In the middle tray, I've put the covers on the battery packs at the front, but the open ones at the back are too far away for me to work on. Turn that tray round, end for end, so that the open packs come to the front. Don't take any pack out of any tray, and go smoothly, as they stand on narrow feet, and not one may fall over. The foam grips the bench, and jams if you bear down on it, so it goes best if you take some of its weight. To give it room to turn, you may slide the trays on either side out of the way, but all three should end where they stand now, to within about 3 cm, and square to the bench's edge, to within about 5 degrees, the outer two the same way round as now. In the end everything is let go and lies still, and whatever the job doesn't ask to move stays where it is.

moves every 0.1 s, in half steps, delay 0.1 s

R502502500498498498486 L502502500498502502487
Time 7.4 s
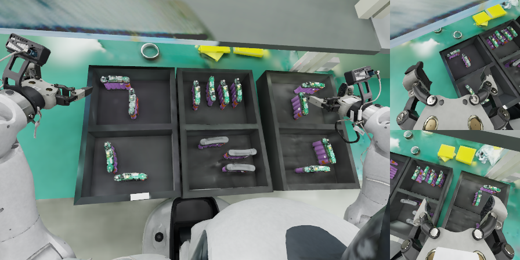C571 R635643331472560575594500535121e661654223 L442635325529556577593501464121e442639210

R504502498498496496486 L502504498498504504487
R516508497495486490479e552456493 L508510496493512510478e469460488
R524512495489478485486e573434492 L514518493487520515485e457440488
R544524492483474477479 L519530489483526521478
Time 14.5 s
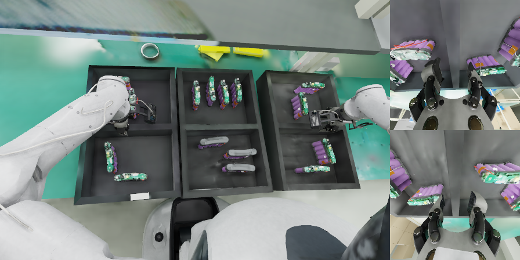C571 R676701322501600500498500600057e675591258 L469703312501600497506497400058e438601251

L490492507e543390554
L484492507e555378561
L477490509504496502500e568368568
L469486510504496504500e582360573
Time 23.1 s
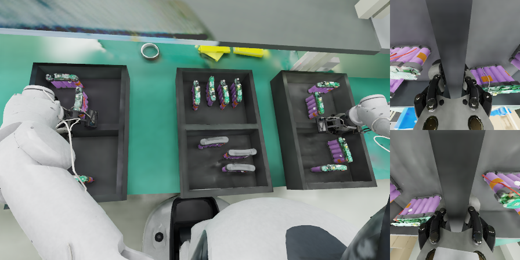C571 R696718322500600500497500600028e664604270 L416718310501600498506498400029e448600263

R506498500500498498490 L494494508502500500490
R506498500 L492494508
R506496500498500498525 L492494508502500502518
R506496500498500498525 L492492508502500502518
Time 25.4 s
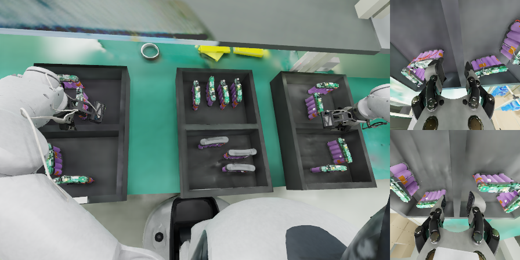C571 R686698321501600499497501600051e665581267 L427698313501600499489499401045e448579261

R434496502 L565498514500526500500
R434496502502498502505e477476511 L565500512498526500500
R430496502502498502505e475476513 L569500516500528500500
R440496501 L569500516500526498500
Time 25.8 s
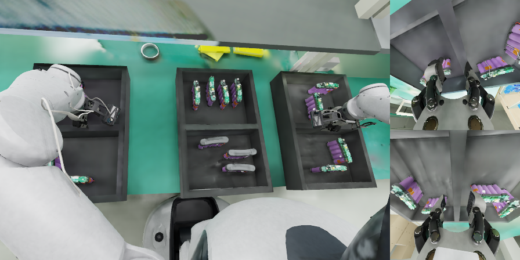C571 R674698321500600500497500600054e663577267 L439698316500600499471499404045e454576265

R438496503 L567498514500526500505
R432498504 L571498516500528500505
R434498502 L569498516500526498500
R436496502500496500506 L567500514498526498500
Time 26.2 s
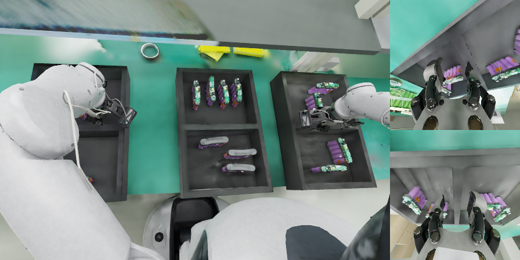C571 R661698321501600500496500600056e659574269 L453698319500600499454499411049e459574268

R432496502500498500506 L571500514498530500500
R434496504 L569502512500528500500
R436498502 L568502510500526500500
R432498502e488496507 L569502512498528500500
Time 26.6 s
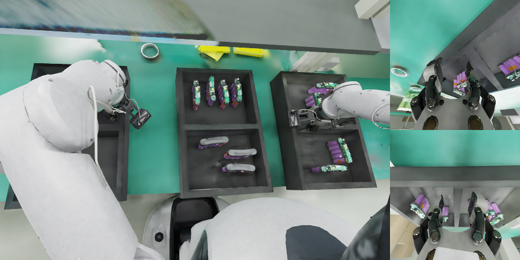C571 R649698320501600499496501600061e654572272 L466698322500600499438499422050e466573272

R436498500e490498505 L567502512498526498500
R434500498 L567502512500526500500
R432500498502498500500 L569502512500528500500
R434500500 L569502512498526498500
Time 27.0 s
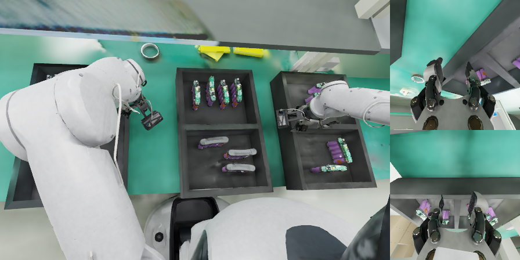C571 R637698320501600500496500600061e651572273 L478697325499600499424499435050e473573275

R436500498 L565502512498526500500
R432500500 L567502514500528500500
R436500498e483508511 L567502512500526500500
R436502498e485512511 L565504512500526500500
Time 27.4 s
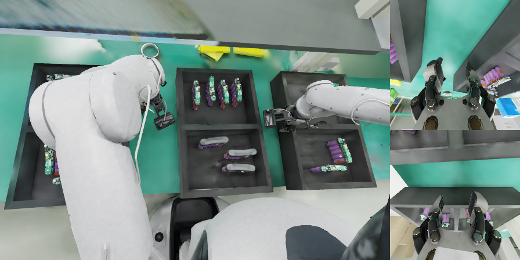C571 R624698320501600500495500600061e645571276 L492697327499600499413499450050e481574277

R430504498500498502500 L571506512500528500500
R434504498 L566506510498526500500
R436508500 L565510512498526500500
R438510501 L563514514500526500500
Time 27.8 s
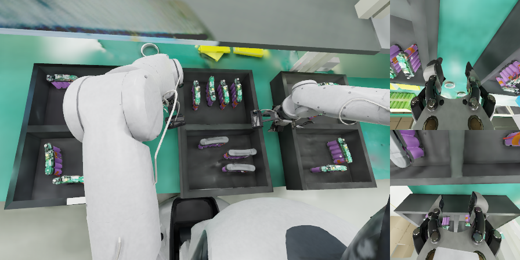C571 R610699319501600500494501600061e640573279 L506698331499600499405499469050e490576280

R440510501 L562514509500524500500
R462506502e490516507 L538510504498514500500
R470506504e496516506 L532508504498512500500
R470506504 L530508504500512500500
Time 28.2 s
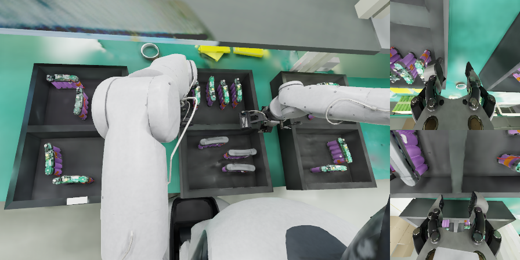C571 R602700319501600499493501600061e635575281 L514700332499600499402499481050e496579281

R470504502 L532508502500512500500
R476502503 L524506501498510500500
R482502505 L520506501498508500500
R484502505 L516504501500506500500
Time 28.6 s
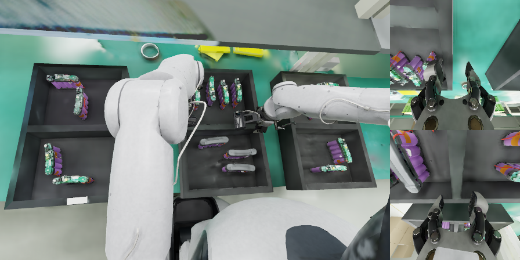C571 R597701318501600499494501600061e633577282 L519701333499600499401499488050e499582281

R486502503 L514504499500506500500
R486502503 L514504501
R488500503 L514504501498506500500
R488500503 L514504499498506500500
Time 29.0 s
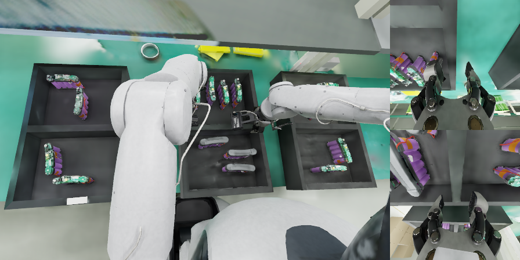C571 R595702318501600499494501600061e632578283 L522701334499600499400499492050e501583281

R492500506 L510504499
R494500506 L504504498
R498500504 L500504498
L500502496
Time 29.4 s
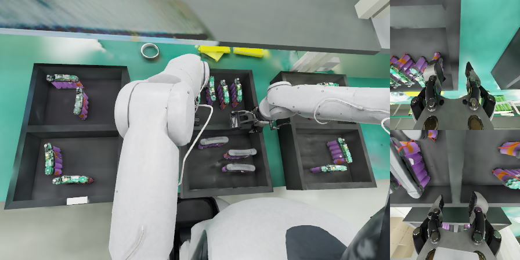C571 R594702318501600500494501600061e631578283 L523702334499600499400499493050e502584281

L500502496
R498498504 L500502496
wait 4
R500504500 L500504498
R502510500 L502510498
R502524498 L502524498
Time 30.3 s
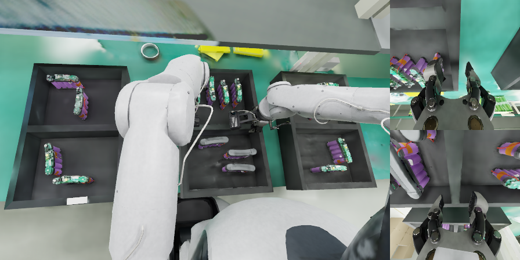C571 R593702319501600500494500600061e631579283 L523702334499600499400499494050e502584281

R502534498 L502534500
R504542496 L500540498
R502542496 L500542500
R502542496 L500542500
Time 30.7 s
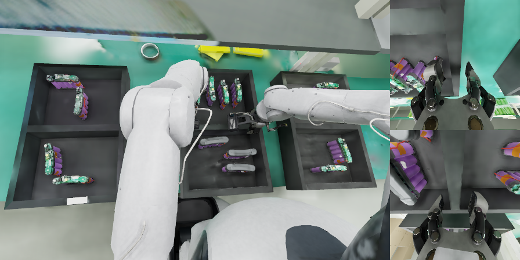C571 R594708319500600500494500600061e630583284 L524709333499600499400499494050e503590282

R502542498 L500540500
R502538498e504536504 L500534500502500500496
R502532496e506532502 L498530502
R500520496 L498520502
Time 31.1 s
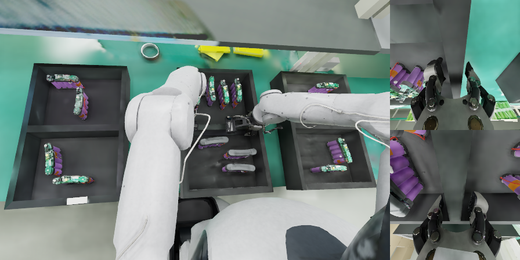C571 R594716319501600500494500600061e629589286 L524717333499600499400499494047e504596282

R502510500 L498510502
R500504502500498500460 L500502502500500500460
R500502500500498500460 L500500502500500500460
R500500498500500500460 L500500502500500500466
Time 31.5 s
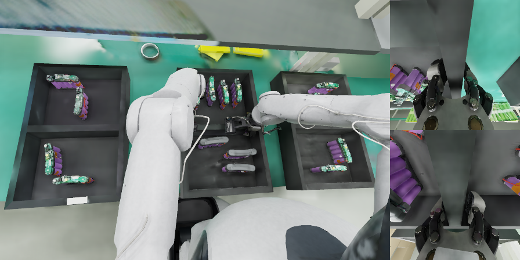C571 R594718318501600500493500600030e629591286 L524718333499600499400499493024e504598281

R500500500500500500470 L500500502500500500477
R500496504502500500473 L500500502500500500477
R500496502502500500473 L500500502500500500477
R500494506502500500473 L500496504
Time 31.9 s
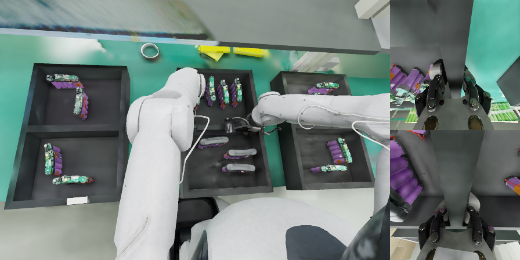C571 R594718318501600500493500600028e629592286 L524718333499600499400499493024e504599281

R499492510 L500494508e490500501
R499488514 L499492512504500500490e490500501
R499486518 L501488516
R499482518 L499484516
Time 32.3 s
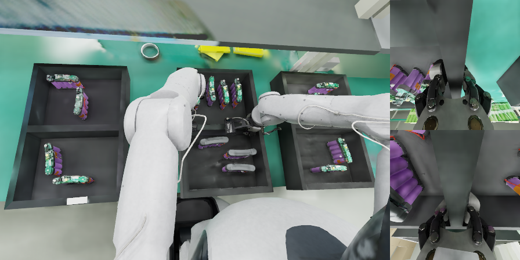C571 R594718318501600499493501600028e629591286 L524718333499600499400499493024e503599281

R499480518504500500490 L499482518
R499474518 L499478516
R499472518 L499474516
R497466518 L497466512
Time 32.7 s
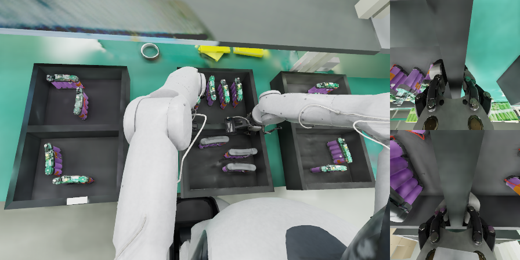C571 R594716318501600499493501600028e629590286 L524717334499600499400499494024e503598282

R495462516504496502490 L496464508504498500490
R493458520504492502490 L490460499502492500490
R493456522504490500490 L486460493502488500490
R485462525504484502490 L479466483504484500490
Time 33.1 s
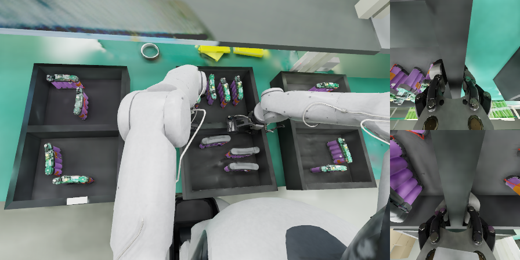C571 R594711319501600499489501599028e630587285 L523711331499600499401499489024e500591282

R482470529504478502490e502492498 L475472475504480500490
R476478533504472500490e494502502 L470480462502474500490
R470484532504470500490 L469486454502470500490
R466488534502466502490 L469488446502466500490
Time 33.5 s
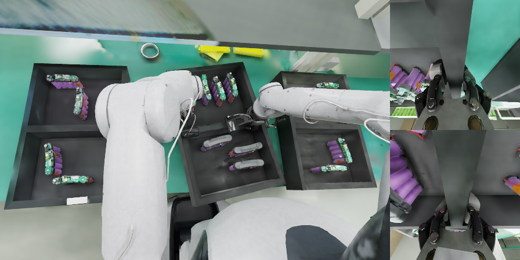C571 R591709322501600500474500597028e629587285 L519709324500600499403499475024e494584281

R462490536502464502490 L471488444502464500490
R460488540504464500490 L475488449502464500490
R458488540504464500490 L479490449502464500490
R460490540502464500490 L487490449502464500490
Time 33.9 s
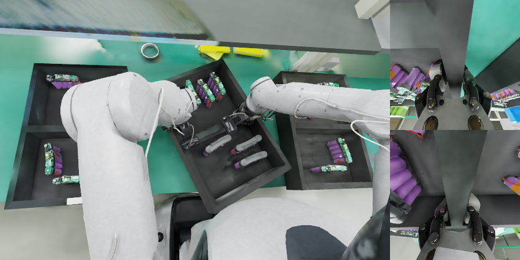C571 R584709327501600501450500587028e623589286 L514709310500600499413499451024e485579280

R460490538502464500490 L491490451502464500490
R460488538502464500490 L499490454502464500490
R462488536502464498490 L506490456502464500490
R464488532502464498490 L513490455504464500490
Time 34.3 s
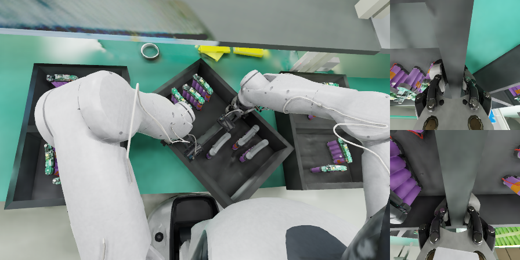C571 R577709333500600501429499571028e616593287 L514709298500600498429499430024e478578278

R464490528502464500490 L519490453504464500490
R467490518500464498490e446498493 L527490451502464500490
R469492514502464498490e446494493 L531492452502464500490
R469488508504464498490 L535494450502464498490
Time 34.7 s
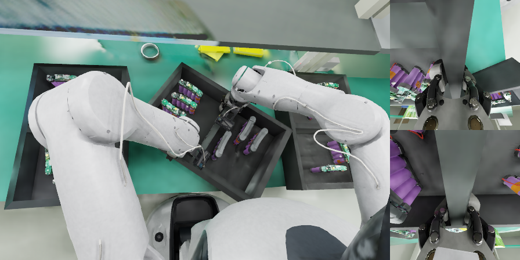C571 R570709336499600500413499550028e608596286 L518709286500600498450498414024e476578277

R470488504502466498490 L537494452504466498490
R480488503502478498490 L526494471504478500490
R478490497502480498490 L526494471504480500490
R476490493502472498490 L536494462504472500490e502524504
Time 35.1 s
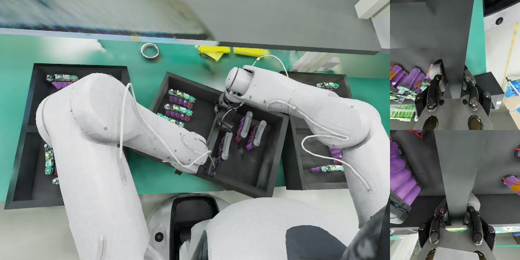C571 R565709335500600501405499532028e602595285 L524708275500600499468499405025e477581278

R480490493502476498490 L532494468502478498490
R481490489502478498490 L534496468502478498490
R475488487502472498490 L540496464504472500490
R475488485500472498490 L544494460502472500490
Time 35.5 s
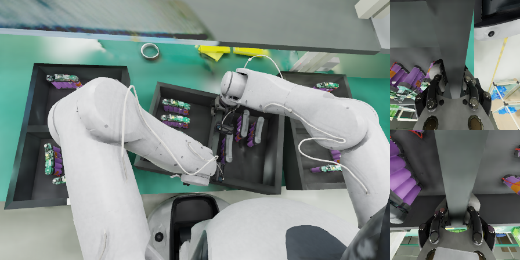C571 R560709332499600502401499515028e599594284 L530708266500600499486499401025e478586279

R479492481500476498490e500494500 L540494466502476498490
R483494487502480498490e508498502 L531498480502482498490
R487498489500486500490 L523502487502486500490
R494510494498494500490 L514514497502492500490
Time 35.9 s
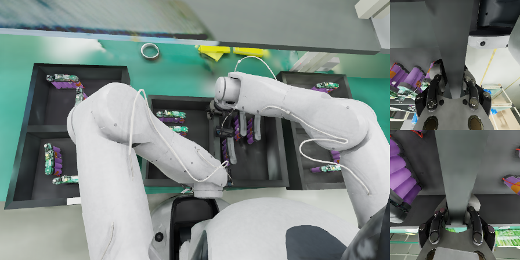C571 R556708329500600502400500498028e598594284 L536708258501600499501499400024e482592280

R496520496500496500490 L510524503
R496520502 L504524508502496500490
R496516504e508524502 L501520510
R498512504e510522503 L501516514
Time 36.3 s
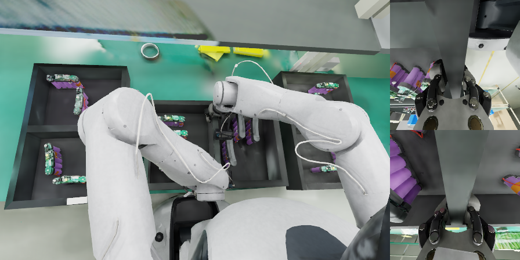C571 R555713327500600502400500495028e597597284 L538713256500600498503498400024e484596281

R500510504 L501516514
R500508500 L501512510
R500506498 L502510508
R500504498498500500490 L502510506
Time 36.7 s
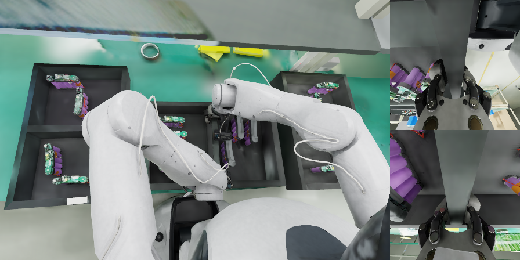C571 R555716327500600502400500495028e598601284 L538716256500600499503499400024e485599281

R500504494 L502508504
R498502492e512508503 L502506500
R498500492e514508503 L502506500500498498490
R496500492496500502536 L502504500498498498524
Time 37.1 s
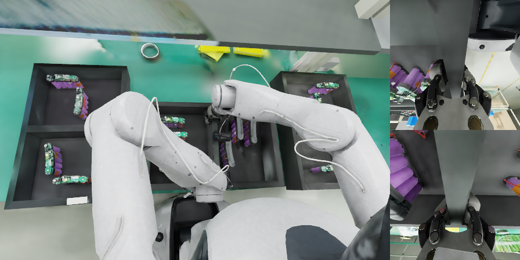C571 R556717327500600502400501495028e599602284 L538717256500600499503499400024e485600281

R498500492496500502536 L502504500498498498524
R498500494498500500531 L500502500500500500521
R502500500500500500511 L500500498500500500505
hold
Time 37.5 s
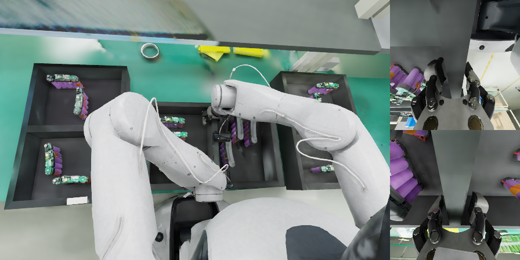C571 R555717326500600501400500495062e600602285 L538718256501600499504499400047e485600281

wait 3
R500490500 L500490500
R500482500 L500480500
R502450502 L500450504
R504424502 L500424504
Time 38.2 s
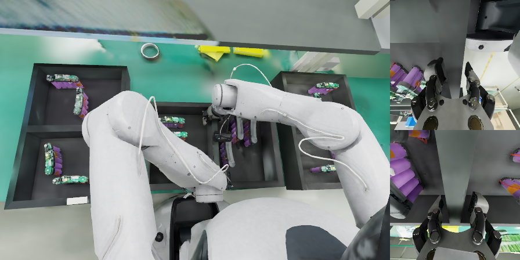C571 R555714325500600500400500495062e601600285 L538715255501600499504499400047e484598281

R516412507502504500500 L490416505502504500500
R528418506502508500500 L476420505502508500500
R552446499500516498500 L451448511502514500500
R566472494500522500500 L437472517502520498500
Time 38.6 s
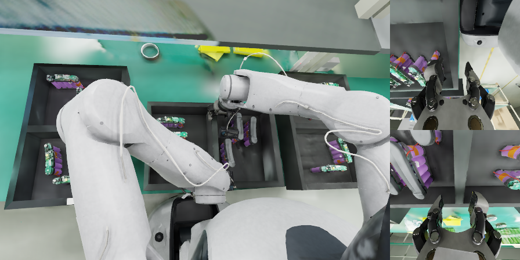C571 R560698325500600501400500501062e608587285 L533699255501600498498498400047e477586279

R554490493500516500500 L447490515502514500500
R551494481500518500500 L451496523502516502500
R556498467500522500500 L446498533500522500500
R564500460498524500500 L436498538502522500500
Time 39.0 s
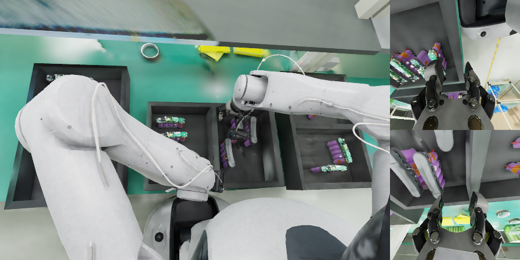C571 R570697323500600501401500513062e617582285 L524698258501600498485498401047e470578275

R553498451498524500500e549472491 L447498551504520500506
R541498440500524500500e539470488 L457500560502522502506
R540498436500524498500 L462500570502522502505
R530498430498524500494 L472498573504522500505
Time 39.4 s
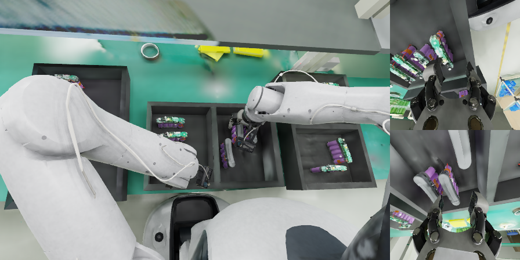C571 R579697312500600501405500530062e627578284 L514698267501600497468498405052e465572271

R518498425498522500494 L484498577504522500500
R508498424498522500500e513480491 L490498576502522500500
R505498452500514500500e498480494 L495498552502512500500
R507500454500512498500 L495498552504512500500
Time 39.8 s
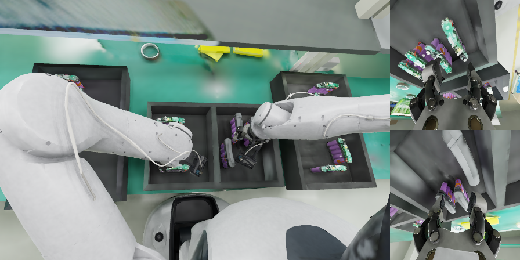C571 R582697299500600500411500546058e633575282 L511698280501600498454498411056e465570271

R503500438500518500500 L497500560502520500500
R504500422498522500500 L496500576502522502500
R505500450500514500500 L499500548502514500500
R501500452500512500500 L505500548502514500508
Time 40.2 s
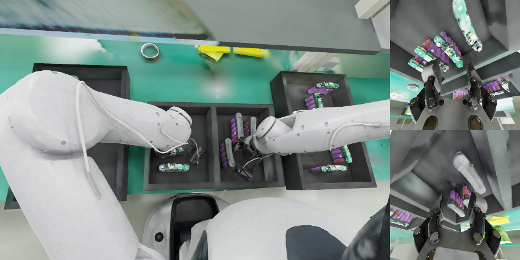C571 R583697287500600500418500557058e634573281 L510698291500600498444498417056e468570272

R495500440500520500500 L507500556500520500508
R494500422498522500500e508516504 L510498577504524500505
R495500448498512500500e510518505 L505500548502514500500
R483502449498512500500 L518500543502514500500
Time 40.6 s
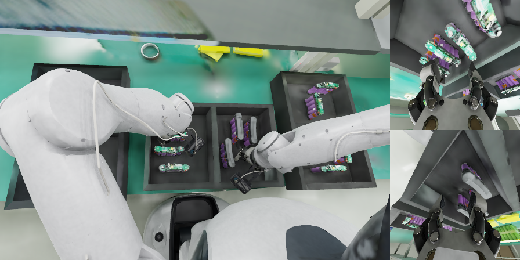C571 R582697275500600500426500567058e634575281 L511697302500600499433499426063e472572274

R469500446500520500500 L529502550500520500500
R462502426498520500500 L538500564502524500500
R475502451498510500500 L526500543502516500500e543502514
R466502458496512500500e477530513 L534500534502516500500e551500513
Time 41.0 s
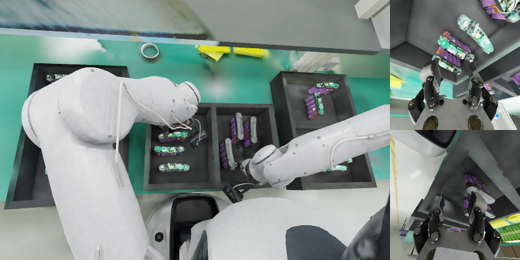C571 R577697267500600501435499576058e630578283 L516698310500600498424499435063e478574277

R450500461500520500500e465540514 L544500539500522502500
R439502452498522502500 L554498545502524500500
R434502462498522500500 L560500533502526500500
R427502474500526500500 L567500522500528500500
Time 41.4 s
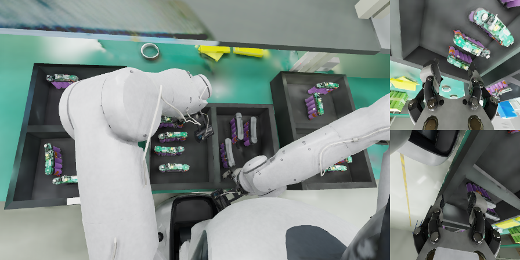C571 R567697259501600500450500587058e623586286 L526698318499600499414499449063e489576279

R437502482500520502500 L559500515500524500500e562504503
R439506487498520502500e462544504 L558504509502524500500e562502501
R432508494500526500500e456550502 L560504509502528502500
R436508492500522500500 L554504507502524500500
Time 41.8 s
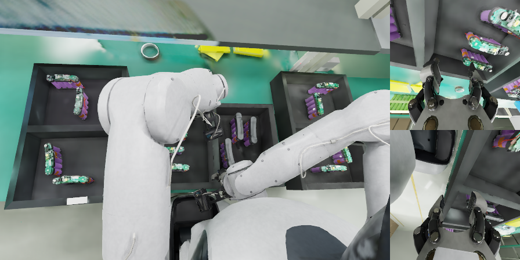C571 R556697257501600501464500593058e615592287 L537698319499600498407499464063e499577280

R440508491498520500500 L552508505502522500500
R444510493498520500500 L550510503500522500500
R448510495500518502500 L550508503500520500500
R460510494500514500500 L536508504500514500500
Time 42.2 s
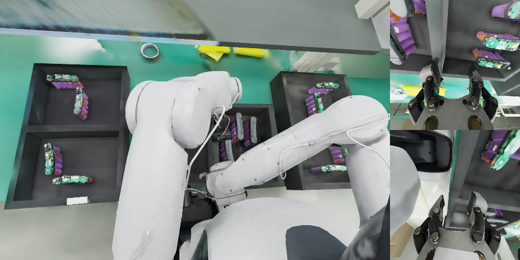C571 R545699256501600500479500598058e607598286 L547699320499600499402499479063e508580280

R468508494500512500500 L530506504502514500500
R472506496500510500500 L524506503502512500500
R476506497500510500500e490526495 L520506501500512500500e504516502
R480506497500508500500e492526496 L516506503500510500500e498518504
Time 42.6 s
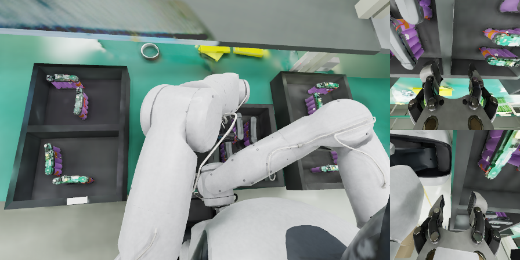C571 R539700256501600501487500599058e603602285 L553700320498600499401498488063e512583279

R484504495498508502500 L518504499500506498500
R486504497498506500500 L516502501500506498500
R486504497500506500500 L514502501500506500500
R484504497500506500500 L514502501500506500500
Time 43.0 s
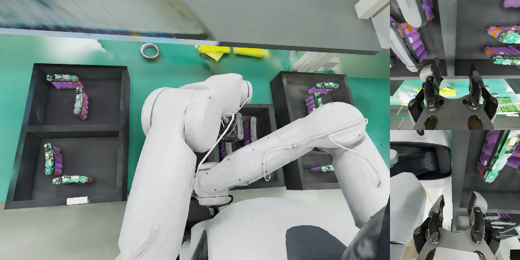C571 R536701256501600500492500600058e602605285 L555701320499600499400499493063e512585280

R488502497 L510502501500506500500e496514502
R492502498 L506502502e492512504
R496502498 L506502500
hold
